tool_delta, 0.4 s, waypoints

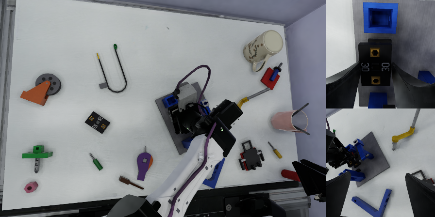R 497 433 -90, -20 38 90, 87 50 -2, 82. L 208 640 52, -22 86 46, 89 -1 45, 46. Camera 700, 23 97 12, 97 -23 0

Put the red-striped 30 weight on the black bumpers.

R500500500500500500500 L496503503500499503455
